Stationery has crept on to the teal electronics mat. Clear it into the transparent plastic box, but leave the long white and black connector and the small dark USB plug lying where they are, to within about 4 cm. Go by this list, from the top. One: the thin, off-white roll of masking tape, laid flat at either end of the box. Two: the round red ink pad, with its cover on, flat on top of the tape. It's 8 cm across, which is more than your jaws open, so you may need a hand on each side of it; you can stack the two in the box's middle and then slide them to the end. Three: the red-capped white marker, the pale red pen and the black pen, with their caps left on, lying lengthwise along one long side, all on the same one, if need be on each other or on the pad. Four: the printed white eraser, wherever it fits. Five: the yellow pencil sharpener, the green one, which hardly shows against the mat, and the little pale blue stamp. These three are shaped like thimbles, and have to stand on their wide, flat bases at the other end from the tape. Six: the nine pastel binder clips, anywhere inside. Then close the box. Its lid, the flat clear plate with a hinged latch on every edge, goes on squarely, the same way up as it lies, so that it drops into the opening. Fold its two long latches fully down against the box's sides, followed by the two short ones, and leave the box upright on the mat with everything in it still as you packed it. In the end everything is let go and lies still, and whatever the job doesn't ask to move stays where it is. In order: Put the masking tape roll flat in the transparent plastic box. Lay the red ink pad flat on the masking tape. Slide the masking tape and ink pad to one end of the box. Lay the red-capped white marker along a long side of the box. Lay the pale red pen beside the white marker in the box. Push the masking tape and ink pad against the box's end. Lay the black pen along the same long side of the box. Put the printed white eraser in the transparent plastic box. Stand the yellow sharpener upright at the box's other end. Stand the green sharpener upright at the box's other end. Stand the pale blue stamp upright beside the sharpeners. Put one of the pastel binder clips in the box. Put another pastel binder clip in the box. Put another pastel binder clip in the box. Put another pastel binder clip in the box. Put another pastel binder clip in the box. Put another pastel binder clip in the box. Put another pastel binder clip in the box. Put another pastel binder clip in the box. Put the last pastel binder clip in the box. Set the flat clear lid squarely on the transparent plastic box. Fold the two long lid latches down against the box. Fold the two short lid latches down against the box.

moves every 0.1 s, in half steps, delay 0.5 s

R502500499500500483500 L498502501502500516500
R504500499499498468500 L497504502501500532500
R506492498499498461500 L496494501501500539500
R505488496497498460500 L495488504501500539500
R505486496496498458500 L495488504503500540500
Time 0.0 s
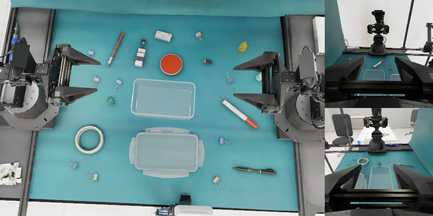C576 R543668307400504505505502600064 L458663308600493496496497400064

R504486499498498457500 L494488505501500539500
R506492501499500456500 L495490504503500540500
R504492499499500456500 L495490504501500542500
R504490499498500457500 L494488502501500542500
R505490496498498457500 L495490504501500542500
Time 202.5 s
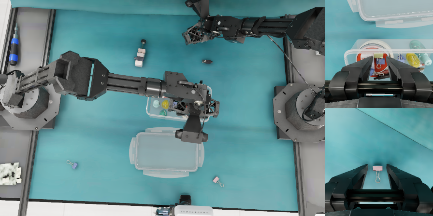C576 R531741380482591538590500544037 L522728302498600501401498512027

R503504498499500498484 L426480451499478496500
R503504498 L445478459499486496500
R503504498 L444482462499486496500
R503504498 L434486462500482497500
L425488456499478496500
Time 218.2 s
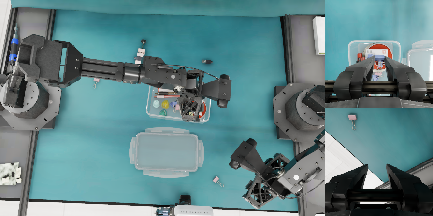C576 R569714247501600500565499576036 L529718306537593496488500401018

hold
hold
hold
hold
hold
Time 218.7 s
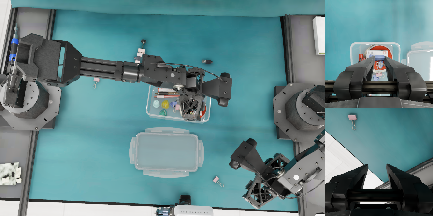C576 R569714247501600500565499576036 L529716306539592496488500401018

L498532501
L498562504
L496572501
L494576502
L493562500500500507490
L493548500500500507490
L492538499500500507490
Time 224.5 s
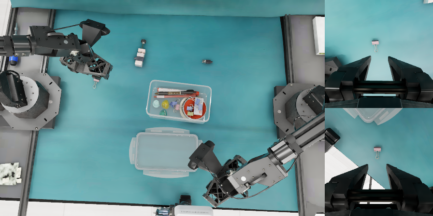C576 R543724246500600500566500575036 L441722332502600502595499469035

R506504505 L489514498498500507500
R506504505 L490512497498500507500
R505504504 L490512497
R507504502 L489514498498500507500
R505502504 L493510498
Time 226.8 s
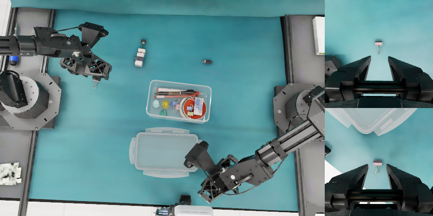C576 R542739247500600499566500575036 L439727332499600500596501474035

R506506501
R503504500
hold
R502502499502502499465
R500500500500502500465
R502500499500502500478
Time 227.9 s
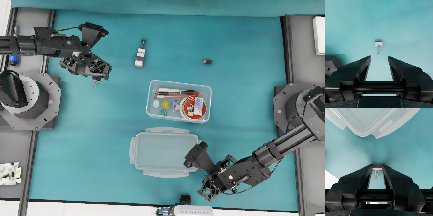C576 R542742248501600500566499575017 L439727332499600500596501474035

R485438544498498501490
R474444562
R472454576498500501490
R476458578498498501490
R479460578
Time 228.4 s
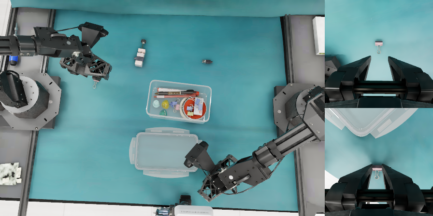C576 R543738250502600501565498576017 L439727332499600499596501474035

R479462578
R479464578500498500490
R479464578
R476460578498498501490
R473458578
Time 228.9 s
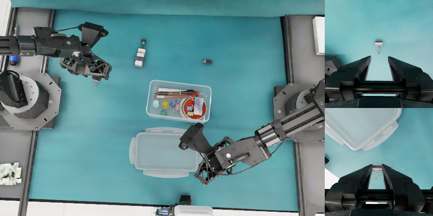C576 R538729263501600500564499577017 L439727332499600499597501474035

R472456576498498504490
R472456576
R472458573498498504490
R473462568
R476466558
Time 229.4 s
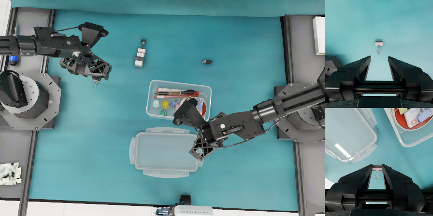C576 R534723280503600500562498578017 L439727332499600499597501474035

R479472546501498504490
R482474536
R485488526
R487500520
R486506515
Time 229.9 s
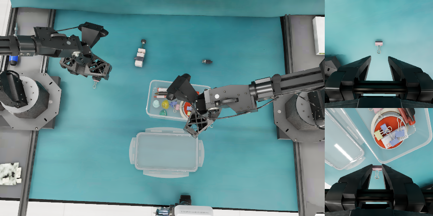C576 R530717295503600499561499579017 L439727332499600499597501474035

R490510513
R492514513
R495516514498498501490
R496516515
R498512511
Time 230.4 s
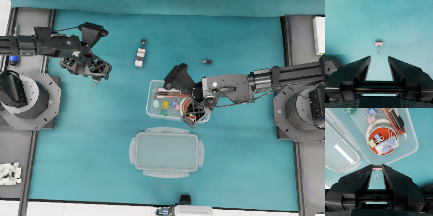C576 R528716300502600500560499580017 L439726332499600500597501474035

R498506507
R498502504
hold
R498502504
R500500503
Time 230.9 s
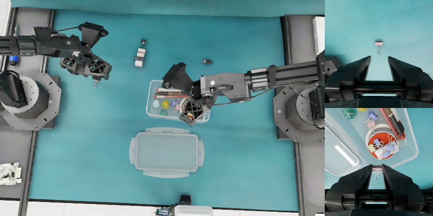C576 R527718302501600499560500580017 L439726332499600500597501474035

hold
hold
hold
hold
R502524499 L502518509
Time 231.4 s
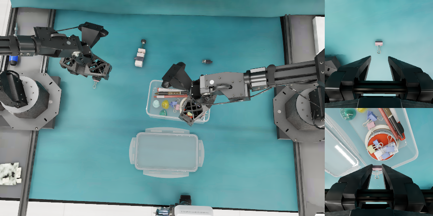C576 R527718302501600499560500580017 L439726332499600500597501474035

R499548498 L498538514
R500556500 L497562512
R500550500 L496572508
R502530499 L497566502
R500514500 L498554501
R502506499 L497534502
R503504500 L494518502
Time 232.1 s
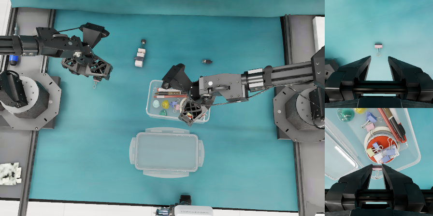C576 R526724302501600499560500580017 L439731333499600500596501473035

R503502500502500499514 L493510500
R503500500502500499511 L493508500
R502500499500500500508 L494506499
L496506501
L496504501
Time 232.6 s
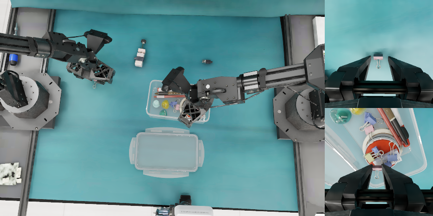C576 R526728302501600499560500580017 L439741333499600500596500473035

hold
hold
hold
R506474495500496500500
R511448492500492500500
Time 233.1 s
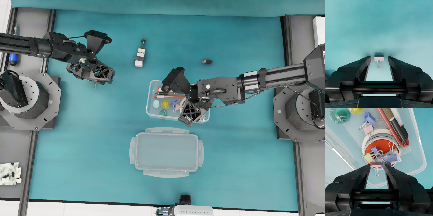C576 R527728302501600499560500580027 L439741333499600500596501474035

R528444481498476501500 L500500500500500500464
R540454473500464503500 L500500500500500500465
R550470467500458503507 L500500500500500500479
R556480465501458502507 L500500500500500500483
R558484467501458502507 L500500500500500500483
R559486469500458500500 L500500500500500500483
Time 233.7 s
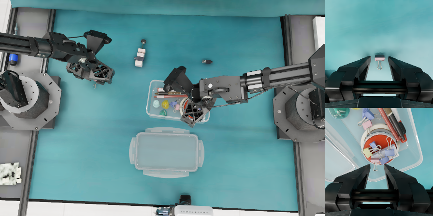C576 R529723301502600499555500583027 L438741333499600499596501474021

R556488468500458500505 L500470500502502499490
R558490467500458500500 L500440500500504500490
R539492479500472500500 L506446501
R534494482500476500500 L530446497502512496490
R537494482500474500500 L550442490502522496490
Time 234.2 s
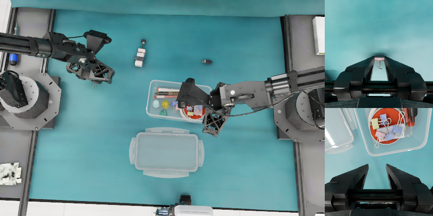C576 R543718294501600499523500597037 L438741333498600499596501474018

R537494480500472500500 L558438487501526494490
R536494478500472497507 L570450480501526494490
R536496478500472497507 L579464476502524496490
R539496479500472497500 L588472474502526496490
R528498484500480500500 L564480479500520497490
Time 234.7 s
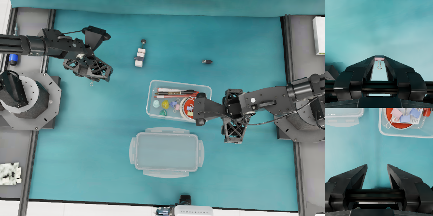C576 R552716289500600499500501600039 L441731332497600499594503466018

R529498486500480500500 L564480479502518496490
R532498483500476497500 L575478477502520496490
R537494480500472497500 L587476470500526497490
R527498482500480497500 L566480475500520497490
R522500486502484499505 L566478478500518497490
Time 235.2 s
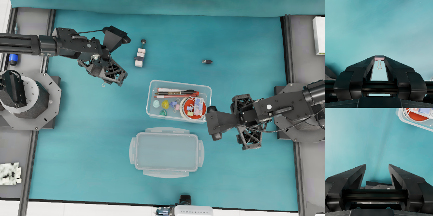C576 R559715285500600500482501598045 L454726329498600499588502452018

R522500489502484499505 L575476477502520496490
R523498488500482497500 L587472470501524494490
R518500491500486497500 L564476475501520494490
R509502496500494497500 L565476477499518496490
R503502498 L576472475501520494490
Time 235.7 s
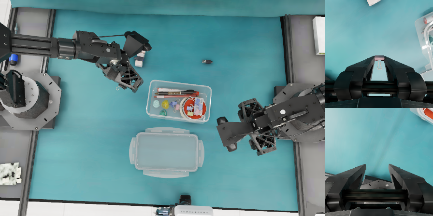C576 R564714282500600500468501595047 L467724325497600499581502441018

R503504498 L586470468502524496490
R503504498 L567472473501520494490
R502504499 L567470473501520494490
L575468474501520494490
L586466465501524494490
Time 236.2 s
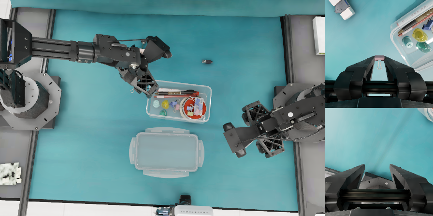C576 R567713281500600500461500592050 L482721321497600500570502429018

L564470472501518494490
L564468472501518494490
L566466475500518493490
L565466474500518493490
L556468475500516493490
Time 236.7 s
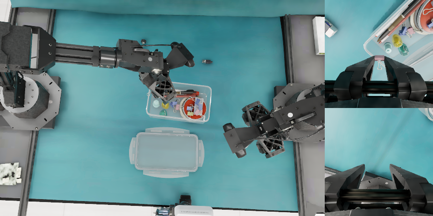C576 R568713281501600500461501592050 L495719317496600500560502420018

L548466474500514493490
L533470480500508493490
L525478484500510493490
L524486485500510493490
L521488484500510493490
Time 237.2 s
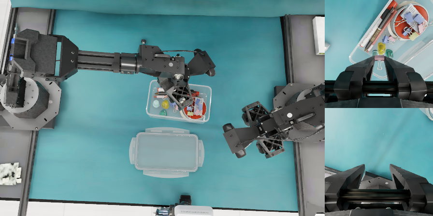C576 R568713281501600500460501592050 L507717313495600500550502414018

L521486484501510492490
L521486484501510492490
L522486483500510490490
L522484486500510490490
L519480486500508490490
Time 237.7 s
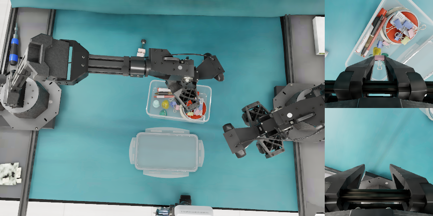C576 R568713281501600500460501592050 L511719312495600500545502411018

L516474488501504492490
L513472488500502493490
L513470488500502493490
L512472486500502493490
L512472486500502490490
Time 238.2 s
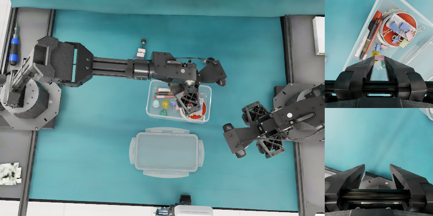C576 R568713281501600500460501592050 L512722312495600500540502409018

L509474488500502493490
L507476492500502493490
L503478498
L504482502
L501490502
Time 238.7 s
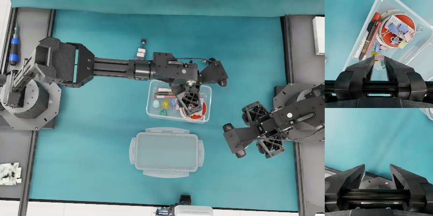C576 R568713281501600500460501592050 L513721311496600500540502408018

hold
hold
hold
hold
hold
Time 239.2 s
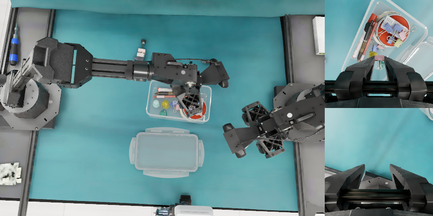C576 R568713281501600500460501592050 L514719310498600500539501408018

hold
L492516496
L484530489
L489550488
L494564489
L498564494
L498564497
L495552496500502507490
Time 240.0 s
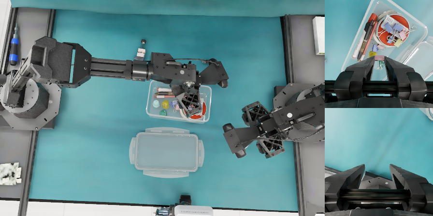C576 R568713281501600500460501592050 L513721310499600500539501408018

L493540498500502507490
L493532498500500507490
L495528496500502507490
L493528498500502507514
L494526499501500504510
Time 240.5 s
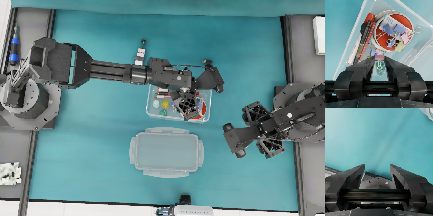C576 R568713281501600500460501592050 L513728309501600500539500408018

L496518498500500503507
L498512497
L499506498
L499504498
hold
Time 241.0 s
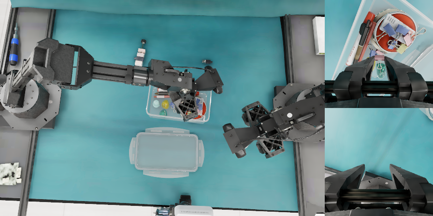C576 R568713281501600500460501592050 L513730309500600500539500408027

hold
L500472500
L500440500
L496418488502496493500
L492404476505492486500
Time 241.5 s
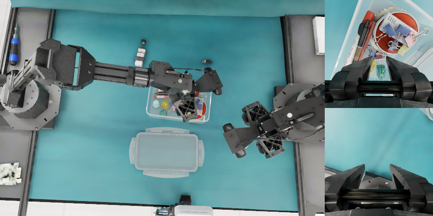C576 R568713281501600500460501592050 L512732308499600500539500408027

L491410474505494484500
L476442458505492484500
L462468449506488485500
L456480438507488482500
L470480450505494486500
L470484453505494486495
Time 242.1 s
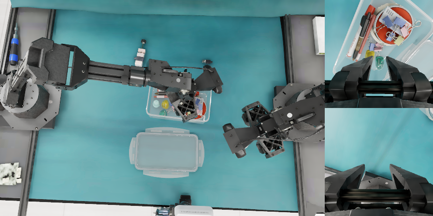C576 R568713281501600500460501592050 L510721305500600502542502409027

L463486453506488485495
L457486445508488484500
L469484451505494486500
R489500508498504507500 L467488452506494488500
R480502520496512511500 L463488450506490485500
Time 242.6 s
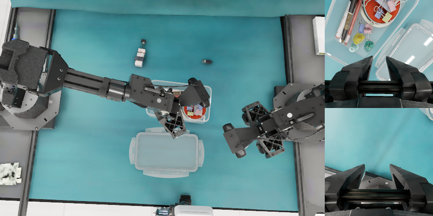C576 R568713281501600500460501592050 L502720293507600506549502413025

R472502529495516516500 L457490442508488484500
R479504526497514512500 L469488451506496488500
R478504527497514512500 L467490455507494490500
R473504530496518515500 L464490455508490487500
R466506538494522519500 L458490444509488486500
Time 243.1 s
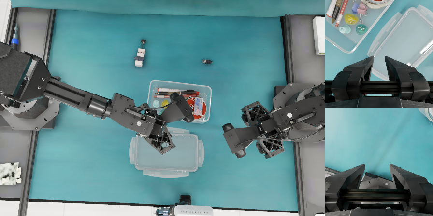C576 R565713282497600498464501593050 L493720281515598514559502419023

R477506530495516514500 L467488452507494490500
R477504530498516514500 L467492455507494490494
R473504530498516517500 L464492455509490488494
R466504535497520520500 L457494445510488487500
R477504530498518514500 L464496455508494491500
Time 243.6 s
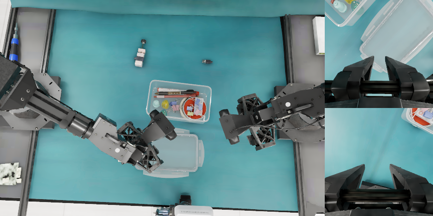C576 R559714288485599496475500597050 L484720268521596520565501424023

R469504536497522520500 L476520468508498494500
R459504545496526525500 L486542481509496496500
R467504540499522518500 L491538492508496497500
R470506537500520517500 L495522496
R471510532500520517500 L500510503
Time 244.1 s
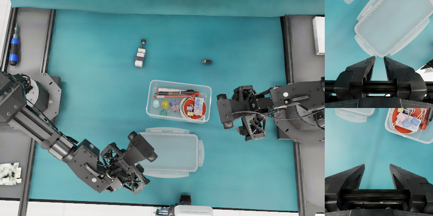C576 R552714293473596496487500599050 L476719256527593526570500429017

R468508534502520519500 L502508509
R480508530502514513500 L500506507
R487516520502510509500 L502504506
R494520515499508506500 L501504504
R495522514501506504500 L502502503
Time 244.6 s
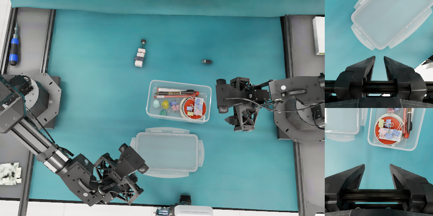C576 R545714300459591500501500600050 L474723254528592529572500430017

R498520511500506503500
R498520511
R497518510500504503500
R498520511501506504500
R500514510
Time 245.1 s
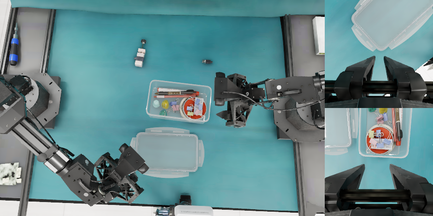C576 R541717304453588504508500600050 L474724254528591530571501430017

R502508506
R504504505
R504504505
R505504504
R504504505
